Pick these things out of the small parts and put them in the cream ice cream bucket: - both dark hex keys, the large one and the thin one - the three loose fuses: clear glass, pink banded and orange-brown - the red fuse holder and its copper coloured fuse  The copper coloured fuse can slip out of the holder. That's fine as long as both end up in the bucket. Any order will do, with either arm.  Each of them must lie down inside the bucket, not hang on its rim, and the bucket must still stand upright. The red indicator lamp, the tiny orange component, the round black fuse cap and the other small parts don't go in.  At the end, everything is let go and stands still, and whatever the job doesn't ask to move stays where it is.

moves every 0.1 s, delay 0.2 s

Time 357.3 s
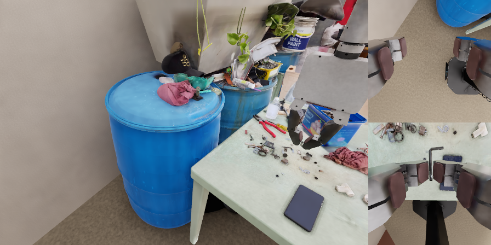C535 R600598362500600500570500429018e643499294 L375577305502596529600498500102e317528252 E500534

B516488500
B516488500
B516488500
B516488500
B516488500
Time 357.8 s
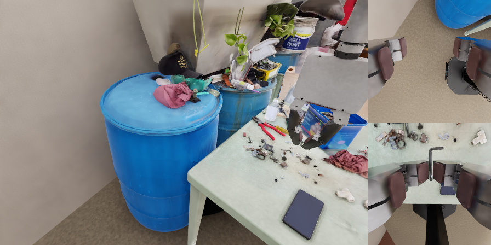C535 R600600363500600500571500429018e643501295 L374579305501596529600498500102e317530251 E500534

B516488500
B516488500
B516488500
B516488500
B516488500
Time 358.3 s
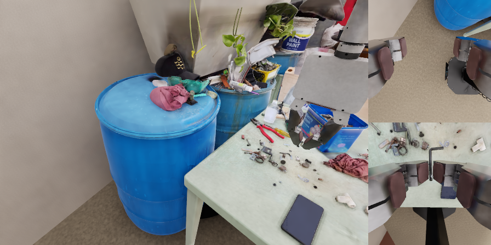C534 R597600359500600500570500429018e640502290 L371580302502596529600498500102e314531248 E500534

B512490500
B508493500
B504496500
hold
hold
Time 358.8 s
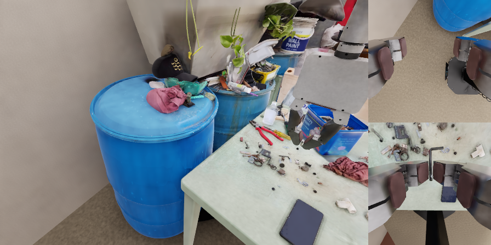C534 R598596362500600500570500428018e641497293 L372575306502596529600498499102e315526253 E500534

hold
R506497499500502499500e501498496
R524490496501506497500e505492486
R546482490503511495500e512485472
R567474482504516494500e518480458
R581469473504520494500e520479448
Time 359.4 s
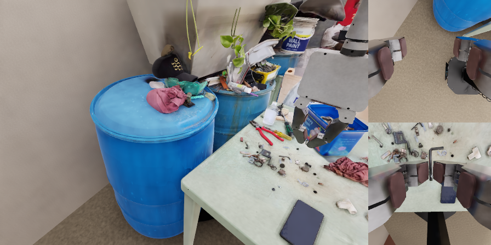C534 R601594362502600501568500426018e641496291 L372575306502596529600498499102e314526253 E500534

R586469463504523495500e522483441
R588472450503526496500e525488434
R583480441503527499500e525495431
R574489436503526502500e526503430
R562498434502525505500e526511434
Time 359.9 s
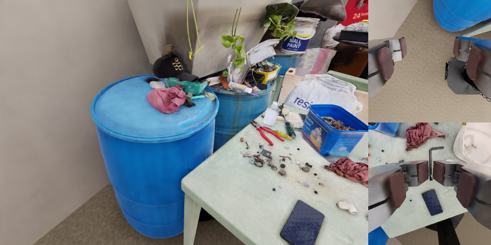C534 R647579341513599504530500405018e653487260 L372575306502596529600498499102e314526253 E500534

R547507438501523506500e523516442
R533514445500519507500e520519451
R522515456500515507500e517520461
R513513468500511506500e513517472
R506509481500506504500e508511483
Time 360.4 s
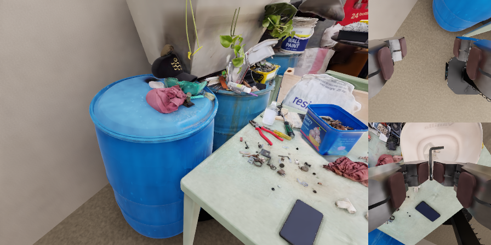C534 R673581309505600501490502401018e664492231 L372575306502596529600498499102e314526253 E500534

R502504493500502502500e503505494
hold
hold
hold
hold
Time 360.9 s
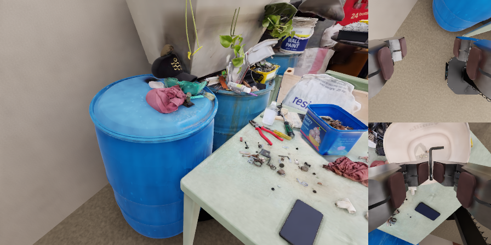C534 R675584302500600501482501402018e667496224 L372575306502596529600498499102e314526253 E500534

R501506502500502500500e500500500
R503521508500507499500e499500502
R506539513500512498500e499499504
R507556513500516498500e498499506
R506568509500518499500e498499507
R504573502499519500500e499500508
R501572494499519501500e500500509
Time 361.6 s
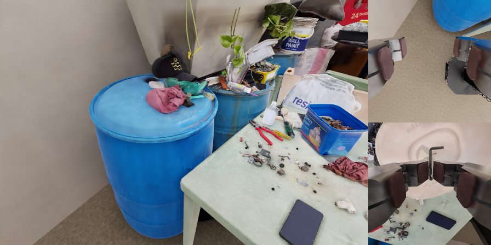C534 R678603308502600502463502407018e667496225 L372575306502596529600498499102e314526253 E500534

R498564489499517502500e499500506
R497547488499514502500e500500505
R497529491500509501500e500500503
R499512496500503500500e500500500
R500502499
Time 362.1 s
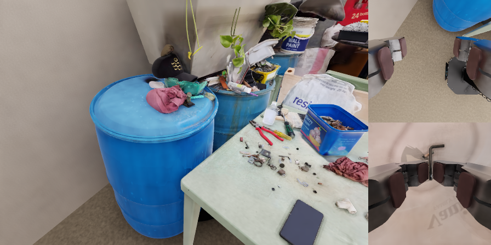C534 R677634305500600501437501423018e666496229 L372575306502596529600498499102e314526253 E500534

hold
hold
hold
R500500500500500500513
R500499500500500500513
R500496500500500500524
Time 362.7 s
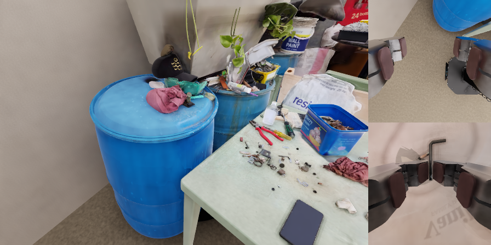C534 R677636305500600500435500424022e666496229 L372575306502596529600498499102e314526253 E500534

R500494500500500500518
R500481500500508500508
R500469500500517500500
R502461502500519500500
R502456501500518500500
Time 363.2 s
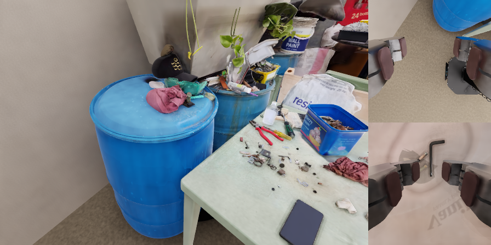C534 R677631304500600500429500430053e664494228 L372575306502596529600498499102e314526253 E500534

R501454502500518499512
R501455502500519499511e476482501
R501455501501519499514
R502454501501519499511
R491459515500519500500
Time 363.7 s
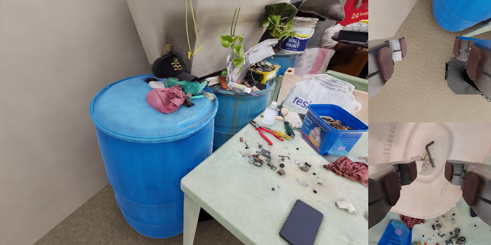C534 R677608305500600500409500460068e653486228 L372575306502596529600498499102e314526253 E500534

R481466528500518500500
R490481518500510499500
R497495505
Re504502499
Re505503498
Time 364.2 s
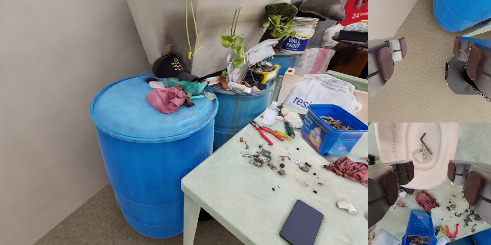C534 R672591313500600502401501486076e643479235 L372575306502596529600498499102e314526253 E500534

hold
hold
hold
R501499504e501500503
R501497516500502498500e497498514
R500495533501504495500e490496528
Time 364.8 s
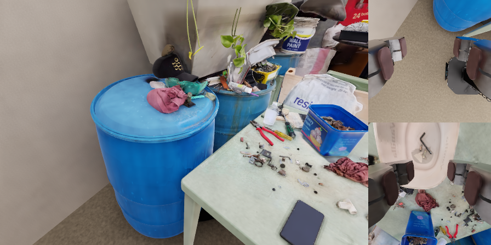C534 R672591312500600501401500486075e644479236 L372575306502596529600498499102e314526253 E500534

R496495548501505494500e485495541
R489497562501506493500e481498555
R479505573501506494500e478503565
R467515580501505496500e475510571
R456527582501505497500e473518574
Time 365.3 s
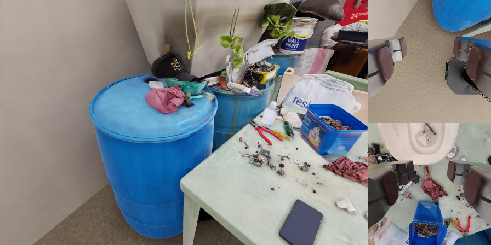C534 R669589335509600502401509496075e637479255 L372575306502596529600498499102e314526253 E500534

R444540580501506499500e473527573
R434551573501506503500e474534570
R429560563500506505500e474540564
R430563550499507506500e476543557
R434561536498506507500e479543547
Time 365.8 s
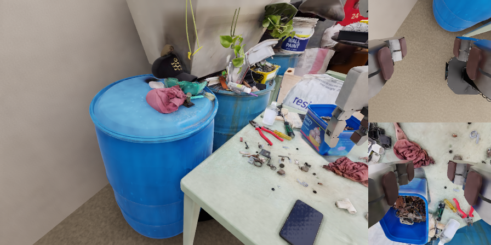C534 R643607377511599504401510508075e625490292 L372575306502596529600498499102e314526253 E500534

R444553525498506506500e483538536
R458541515498505505500e488530525
R475526507498503503500e493519514
R491510502e498508506
R498502500
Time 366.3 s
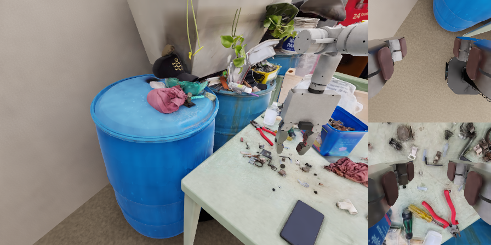C534 R615633393501600500402501519075e616508312 L372575306502596529600498499102e314526253 E500534

hold
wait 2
R502503501501500500470
R503505502501501501470
R503505501
R502503500
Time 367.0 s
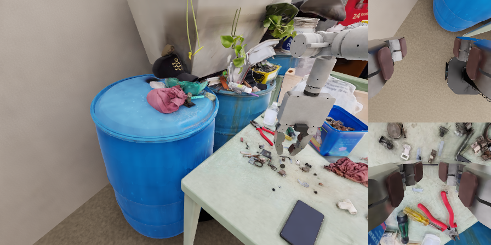C534 R613635394500600501402500519044e615510314 L372575306502596529600498499102e314526253 E500534

R501503500500500500475
R502504501500501500476
R503504501
R503504501
R502503501
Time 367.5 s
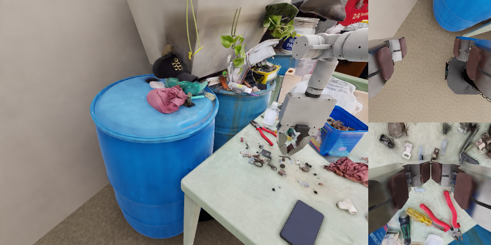C534 R615637394500600501402500521019e617511314 L372575306502596529600498499102e314526253 E500534

R501502500500500500492
R500503500500500500494
R500503500
R500503500
R500503500
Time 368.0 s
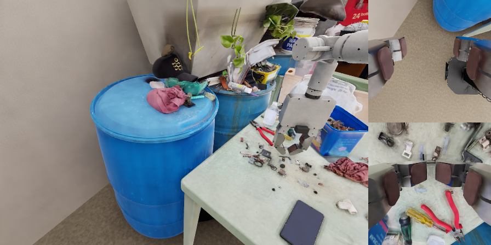C534 R615638395500600501402499521013e617512314 L372575306502596529600498499102e314526253 E500534

R500502500
R500502500500500500506
R500503500
R500503500
R500502500
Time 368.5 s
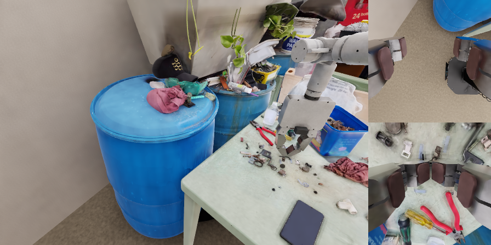C534 R615639395500600501402499521013e617512314 L372575306502596529600498499102e314526253 E500534

R500502499
R501503500
R501503500
hold
hold
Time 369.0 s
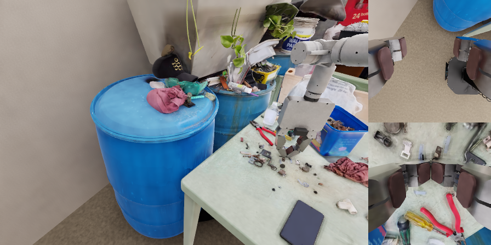C534 R615641395500600501402500521013e617512315 L372575306502596529600498499102e314526253 E500534

R500501500
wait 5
R500501500
hold
hold
hold
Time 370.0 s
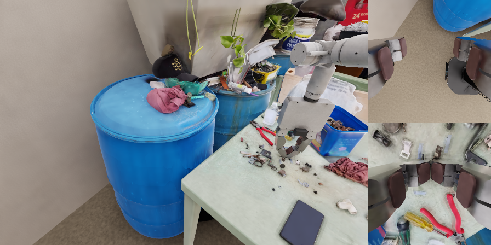C534 R615641395500600501402500521013e617513315 L372575306502596529600498499102e314526253 E500534

hold
R500501500
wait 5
R500501500
R500502500
hold
hold
hold
hold
R502500500
R504500500
R505500500
R505501500
R503501501499493499500
R500500503499487499500
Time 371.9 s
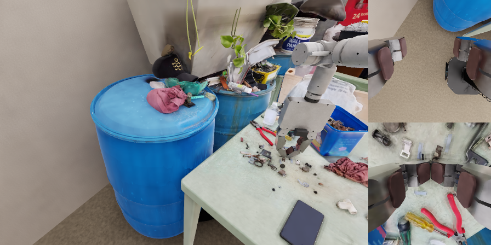C534 R616642395499600502402499522012e618513315 L372575306502596529600498499102e314526253 E500534

R499500504500488500500
R497501503500489500500
R497501503500489500500
R497500503500489500500
R497500503500487500500
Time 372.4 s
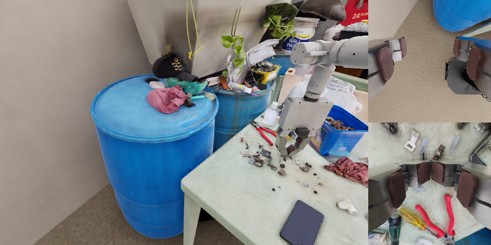C534 R617642396500600501400500502012e617515316 L372575306502596529600498499102e314526253 E500534

R496501504500485500500
R496501504500486500500
R496501504500486500500
R497500503500485500500
R496500503500484501500
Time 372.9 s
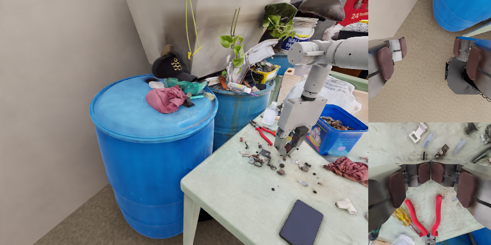C534 R616642398501600501403501477012e617517317 L372575306502596529600498499102e314526253 E500534

R496501503500484501500
R497501502500485500500
R497500501500492500500
R498500501500490500500
R499501502500485500500
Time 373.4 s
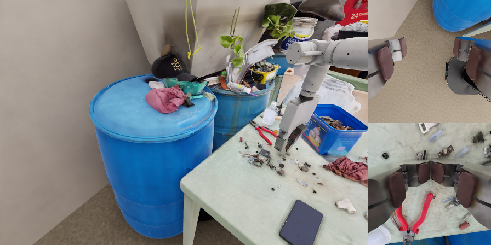C534 R614642400500600501412501452012e617518318 L372575306502596529600498499102e314526253 E500534

R498501502500483500500
R498500502500483500500
R499500501500483500500
R499501501500483500500
R500501501500483500500
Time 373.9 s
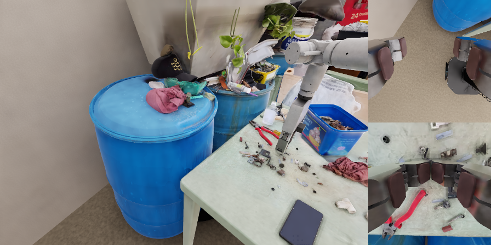C534 R613642401500600501430501428012e617519319 L372575306502596529600498499102e314526253 E500534

R500500500499483500500
R500500499499483500500
R500501500500483500500
R500501499500483500500
R501500499500484500500
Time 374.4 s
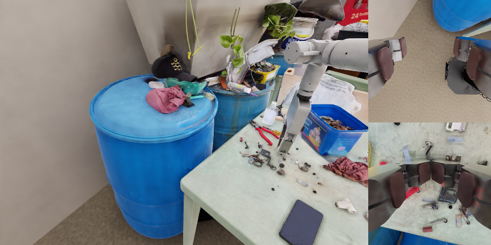C534 R613642401500600501457501410012e618521320 L372575306502596529600498499102e314526253 E500534

R501500498500485500500
R500501498500485500500
R500500498500485500500
R500500497500486500500
R500500498500492500500
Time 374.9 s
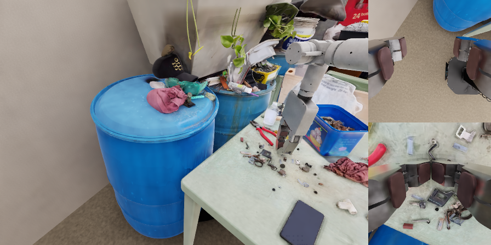C534 R613642400500600501485501401012e620520319 L372575306502596529600498499102e314526253 E500534

R500500498500494500500
R500501498500492500500
R500500498500492500500
R500500498500496500500
hold
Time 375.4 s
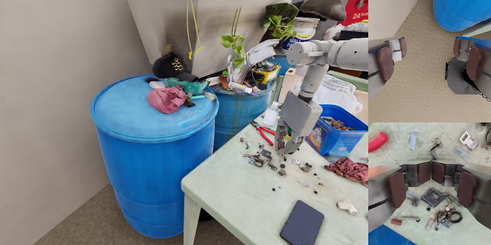C534 R612642400500600502502502400012e622519318 L372575306502596529600498499102e314526253 E500534

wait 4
R500499500
R499498500
R499498500
hold
hold
hold
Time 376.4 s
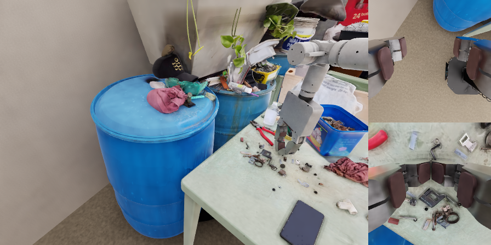C534 R613641399500600502504502400013e623519318 L372575306502596529600498499102e314526253 E500534

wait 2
R500499500
R500498500
R500498500
R500498500
R500498500
R500498499499502500500
R500498499499504500500
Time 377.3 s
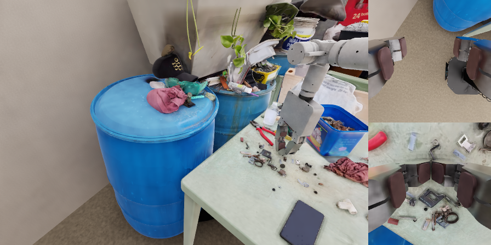C534 R613641399500600501504501400013e622519318 L372575306502596529600498499102e314526253 E500534

R499498499500504500500
R500498498500504500500
R501498498500505500500
R501498499500505500500
R501498499500504500500
